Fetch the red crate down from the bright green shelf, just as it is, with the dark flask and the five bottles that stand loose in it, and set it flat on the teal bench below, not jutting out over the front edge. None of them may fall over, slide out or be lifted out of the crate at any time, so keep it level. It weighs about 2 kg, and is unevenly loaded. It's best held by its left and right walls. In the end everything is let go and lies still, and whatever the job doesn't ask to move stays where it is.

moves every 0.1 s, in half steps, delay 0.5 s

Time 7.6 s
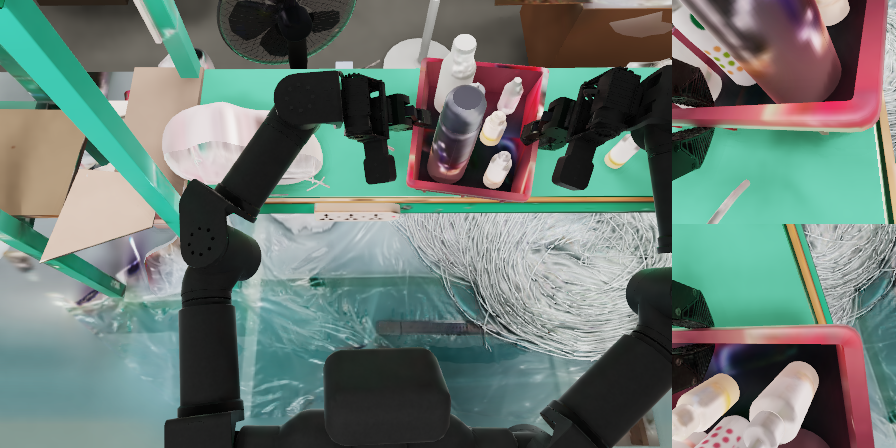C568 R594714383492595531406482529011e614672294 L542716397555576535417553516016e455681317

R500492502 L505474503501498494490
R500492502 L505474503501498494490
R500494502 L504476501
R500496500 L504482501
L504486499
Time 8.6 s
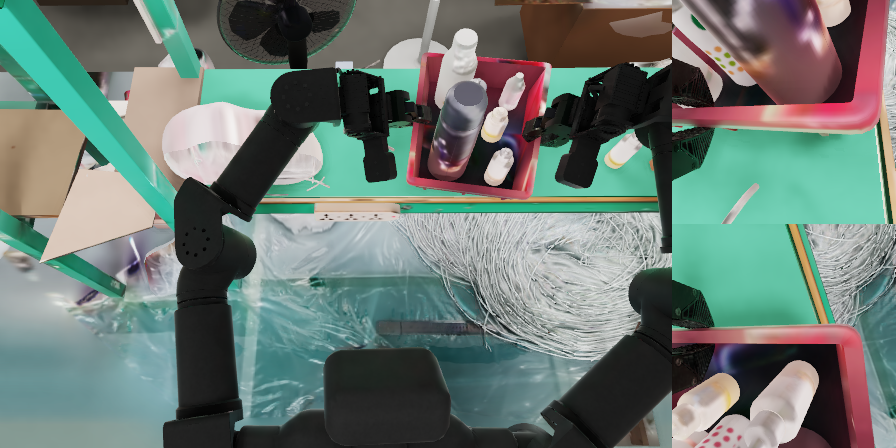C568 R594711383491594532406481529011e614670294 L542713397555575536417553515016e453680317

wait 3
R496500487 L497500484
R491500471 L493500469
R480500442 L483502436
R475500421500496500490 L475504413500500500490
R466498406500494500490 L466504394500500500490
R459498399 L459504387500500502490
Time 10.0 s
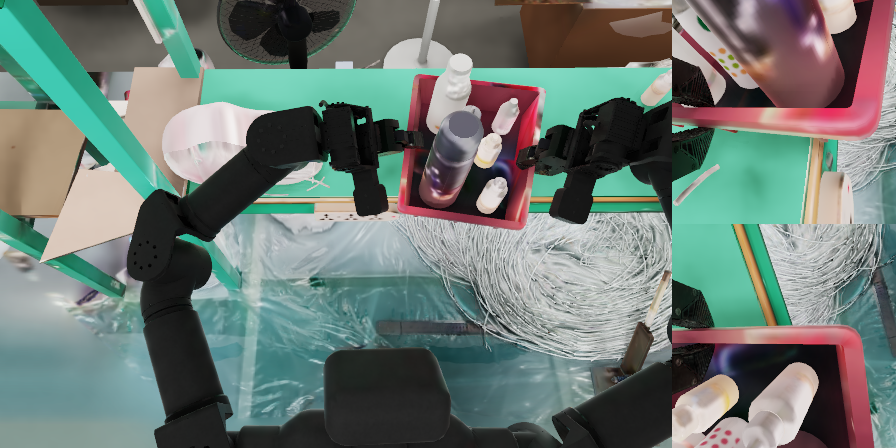C568 R587711365490594531406481528011e628673279 L534711378555575538417555512017e431688314

R436498409500494500490 L438504397502496502490
R437498411502494500490 L439506399504496501490
R435498411502492500490 L437506399
R433500414502492500490 L435508401504496501490e433510424
R431504416502492500490 L434510406504494501490e432504410
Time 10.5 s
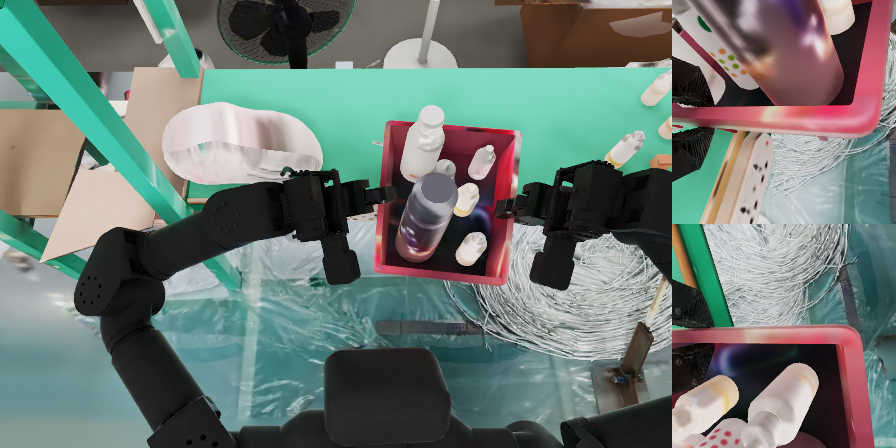C568 R573711340488595531405481523012e635675265 L520710351553575540417555508017e410696303

R425524429502492502490 L430534420
R422542444504494501490 L427552439504496501490
R425570466 L429578465
R430588483 L434598482
R433600487e464512587 L437612488
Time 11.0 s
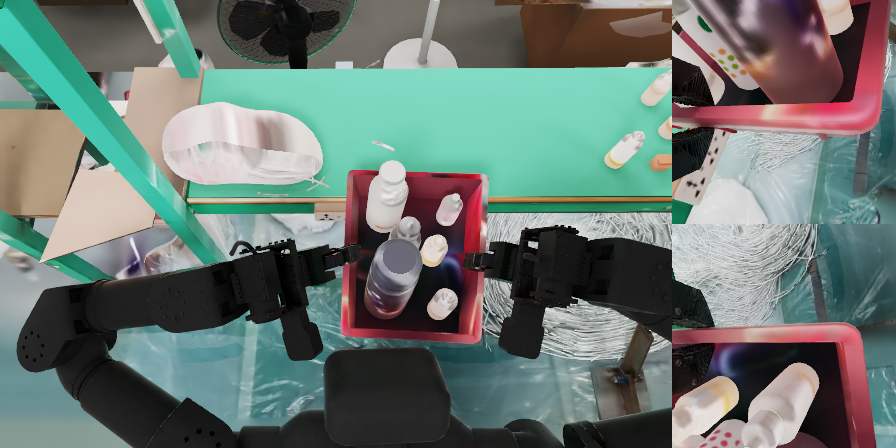C568 R557712316487595529403481518012e636674260 L503711324551575542416555504017e392695284

R435604484e454524599 L439620484492502501490
R437608484494496501490 L443624485490502502490e517446442
R441610485494498501490 L447626486490502502490e511466478
R452614490 L456628489490502502490
R458616493e441570573 L462630490490502500490
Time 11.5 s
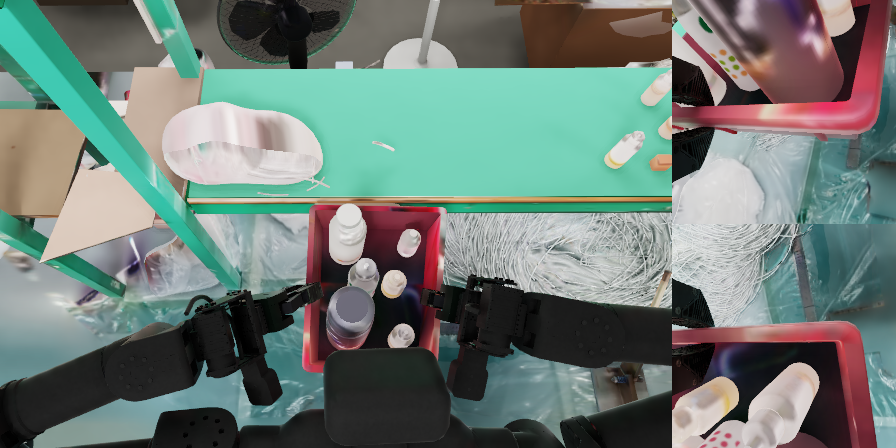C568 R540727307487594532403481517012e632672269 L485725314550573547416555505018e378681244

R467618497496500499490e447582557 L472632492492502499490
R471622497 L476634492492502499490
R475622496 L482634491490502500490
R480620499 L484632490492502499490
R481620497e467582509 L487630484494500499490
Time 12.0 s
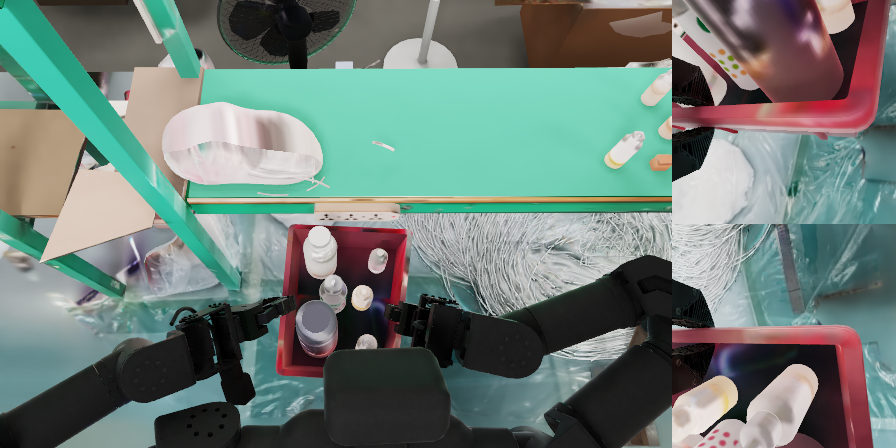C568 R526754307486594532403480517012e619681291 L472752316551573546416554507017e380672233

R483620495e470586503 L486630478
R484624490498496498490 L487632470494498501490
R486622490498494498490 L488630465494498501490
R486618488498494498490 L490628463494498501490
R488616488 L492624463496498501490
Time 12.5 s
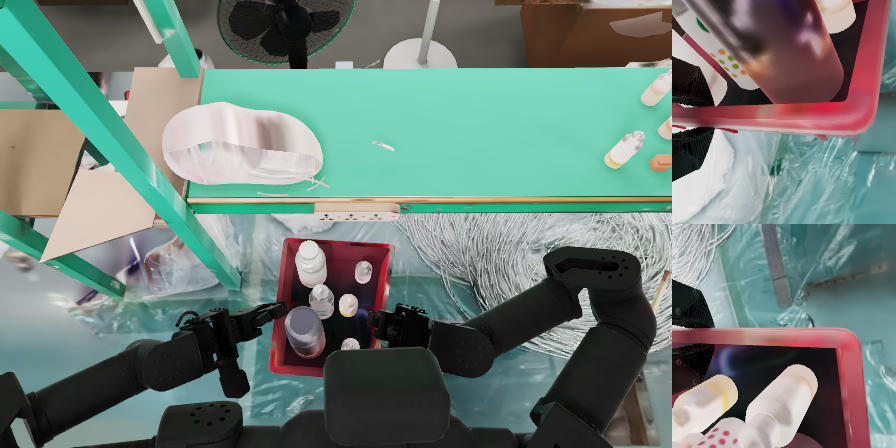C568 R520783310486594531404480518011e608698300 L466782319551573545416554507017e377686244

R488612490498496498490e473568482 L494620463
R490608489498494498490e476566478 L496616462496500503490
R492600489 L498606466
R494592489 L501598467496502501490e525568492
R496580490 L501586469e524562488
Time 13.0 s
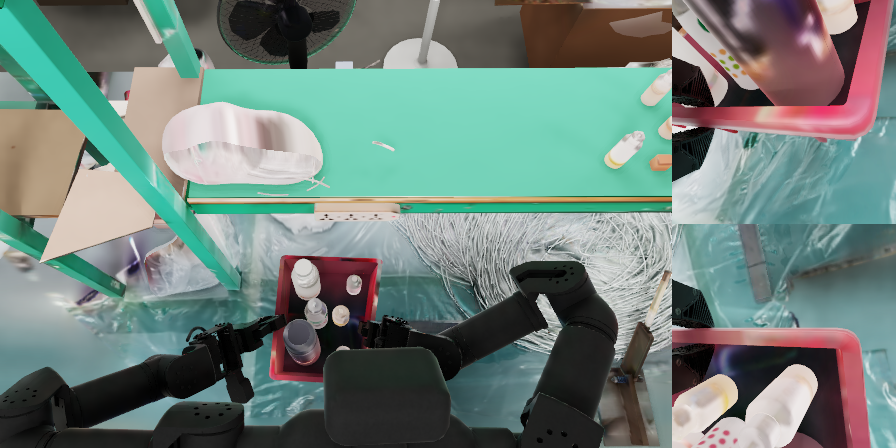C568 R516812310486594531403480515011e600715300 L461811318550573546417555503017e379704251

R497572492 L503578471
R499558492 L506564473
R499546494 L506554475
R499532494 L506538475
R499522494 L508528472
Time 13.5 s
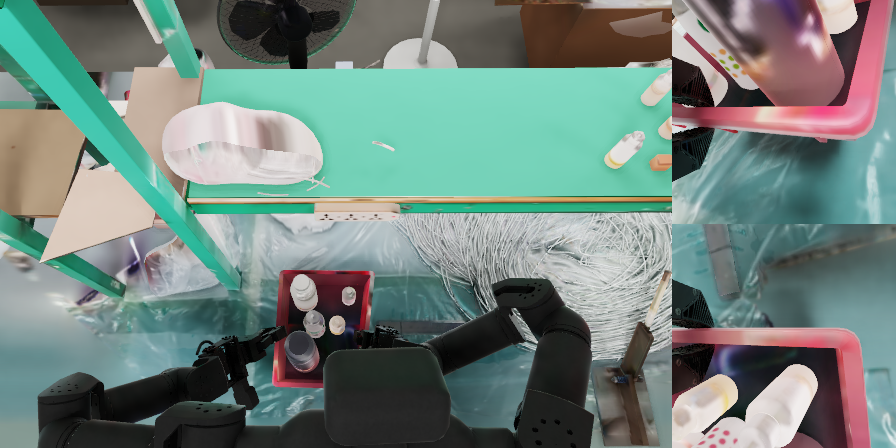C568 R514837309485594530403480513011e594729296 L459836316549574547416555501017e384720253

R499514494 L508520472
R499512494 L508518472
R499510494 L508516472
R499510496 L508516472
R499506496e505508491 L508512472
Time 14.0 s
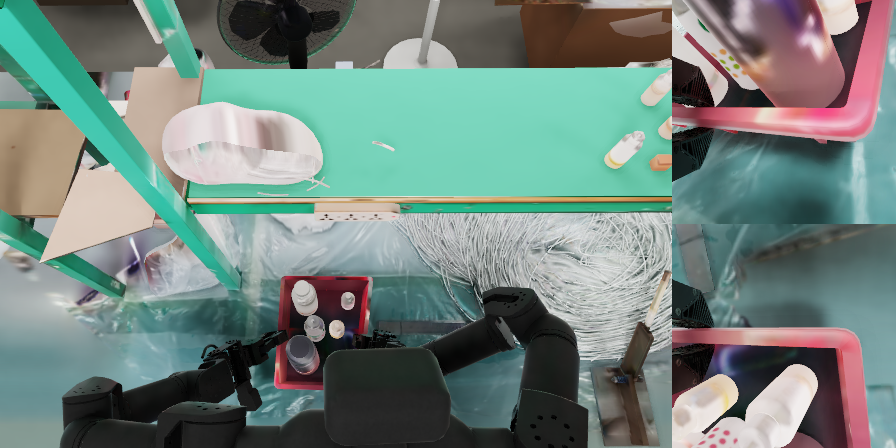C568 R514849309485594530403480513011e589735294 L459848316549574547417555500017e389729253

R499504494e505506493 L508510472
R501502494 L508508472
R501502496 L508508472
R499502496 L508508472
R499502496 L508508472
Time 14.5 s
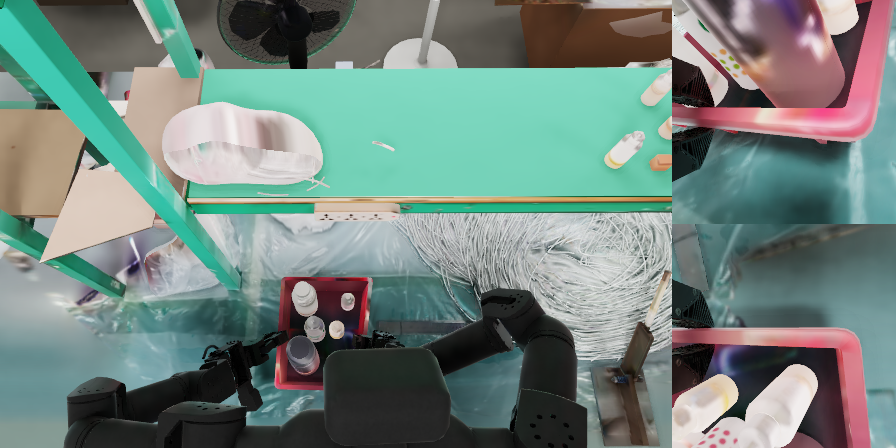C568 R513851309485594530403481513011e588736293 L459850316549574547417555500017e390731253

R499502496 L508508476
L507506481
L507506483
R500500498500498500525 L507506483496502501518
R500500500500498500525 L506506485498502500518
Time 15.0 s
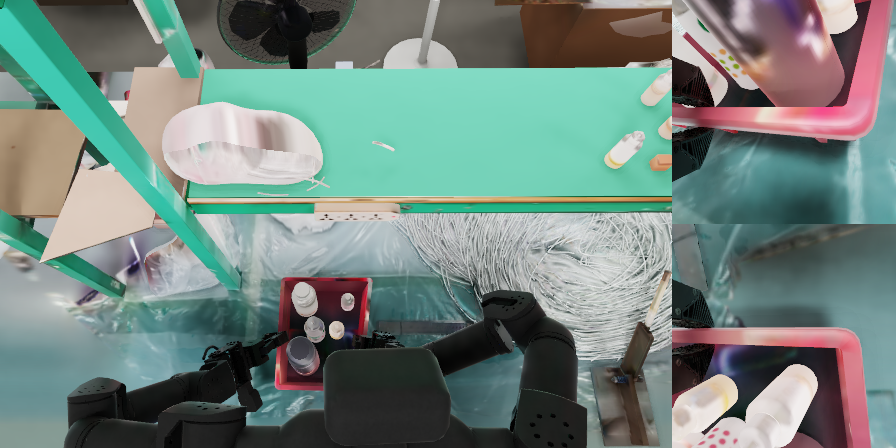C568 R514851309485594530403481513011e589737292 L459850315549574547416555501017e390731253

R500500500500500500521 L504506485498500500516
R500500502500500500509 L496512487496500503506
L492512487
L489508494
L490506500
L494504499
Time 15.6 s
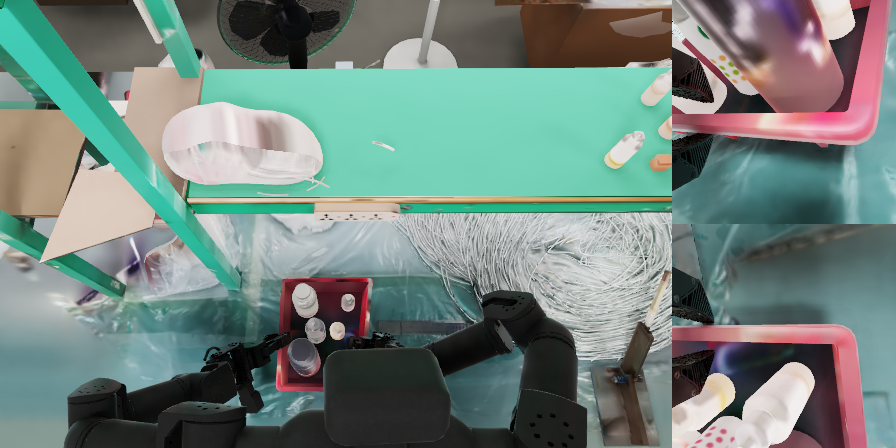C568 R513851308485594529403481512030e589737292 L461849315550573547417556502031e390731253

R504486497 L489492492
R505474493 L484480486
R510450486 L472462476
R513434482 L466448467
R513428480 L463444461
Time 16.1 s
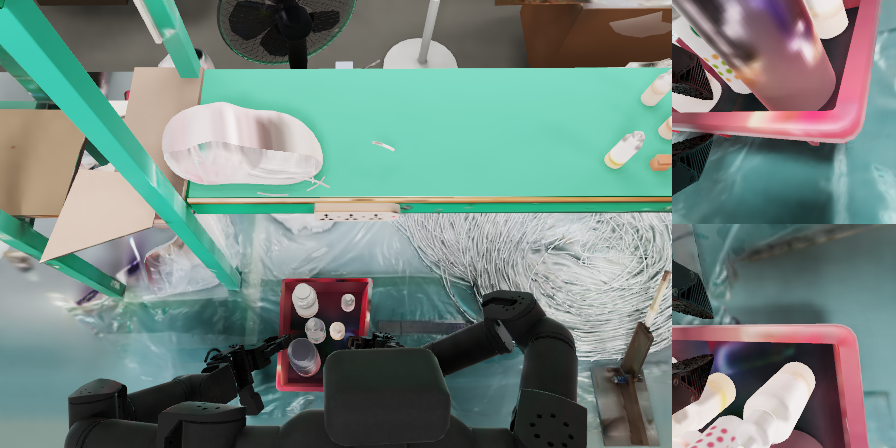C568 R513851308485594529403481512035e589736293 L460851313550574546417555502034e390731252

R513430482 L468444463
R510448486 L475458474
R507464493e521492492 L483472481
R506484497e513500492 L494486491
R502496498 L499496496
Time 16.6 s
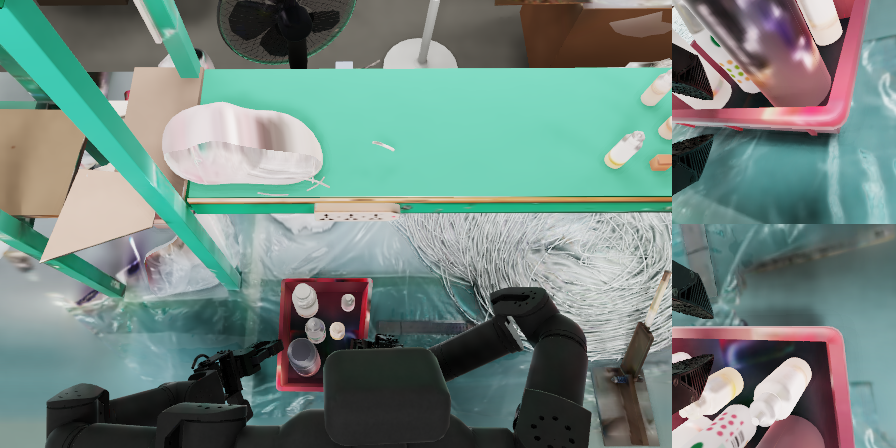C568 R515840304485595529403481512035e594732294 L454842308549574546416554501034e385722250

hold
hold
hold
hold
hold
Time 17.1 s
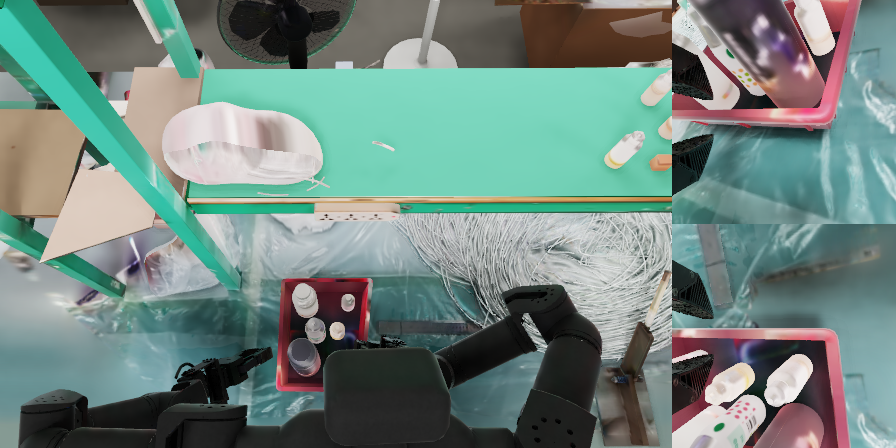C568 R517831302485594529403481512035e599728294 L449835303549574546416554501034e381713248

hold
hold
hold
hold
hold
hold
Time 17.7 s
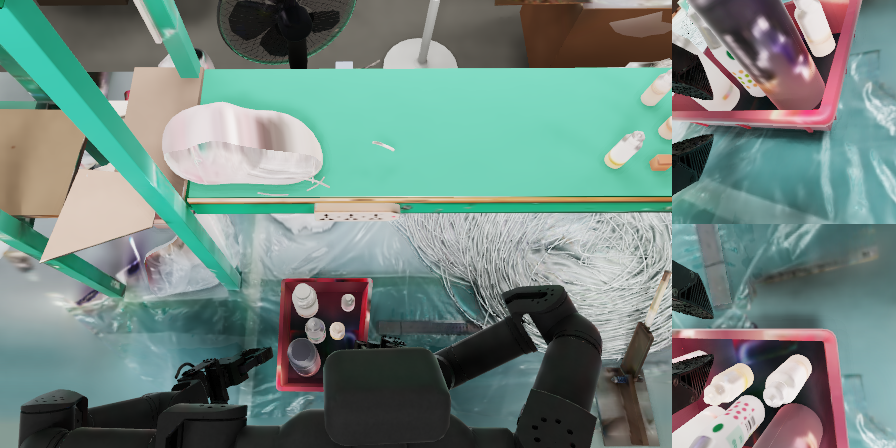C568 R517831302485594529403481512035e599729293 L449835303549574546416555501034e381713248

hold
hold
hold
hold
hold
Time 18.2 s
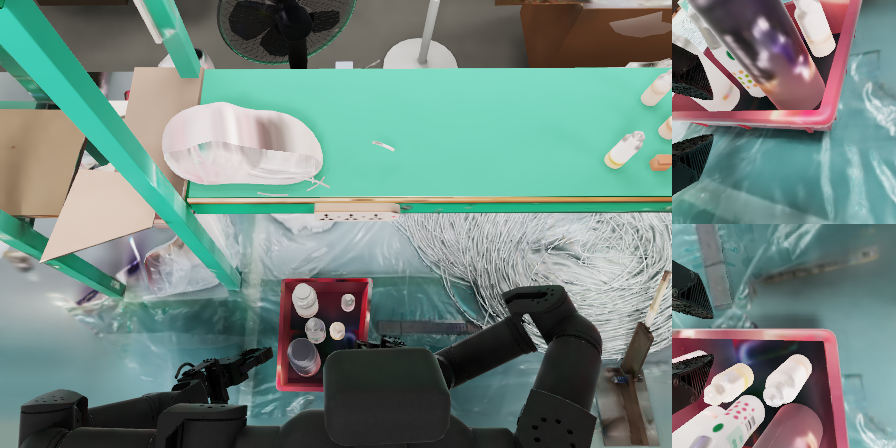C568 R517831302485594529403481512035e599729293 L449835303549574546416555501034e381713248

done
